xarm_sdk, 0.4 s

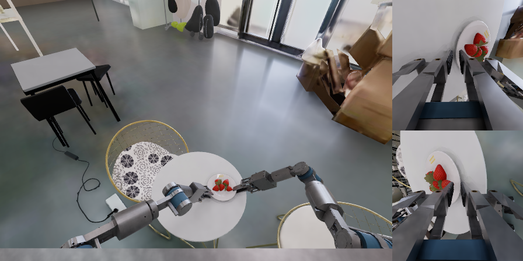R 525 -210 28, 17 55 -82, -25 -78 -58, 16. L 499 -64 25, 35 -45 -82, 51 -65 57, 15. Base. Camera 50 -1 940, 71 0 -71, 0 -100 -1
right.set_servo_cartesian([525.4, -210.3, 28.4, -144.9, 0.2, -17.9])
right.set_gripper_position(147)
left.set_servo_cartesian([499.2, -64.5, 24.6, 145.3, 0.2, 38.1])
left.set_gripper_position(137)
base.move(0.0, 0.0, 0.0)

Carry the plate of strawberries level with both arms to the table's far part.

right.set_servo_cartesian([525.0, -209.3, 22.0, -145.0, 0.2, -18.0])
right.set_gripper_position(142)
left.set_servo_cartesian([501.7, -68.9, 22.6, 145.1, 0.2, 38.0])
left.set_gripper_position(142)
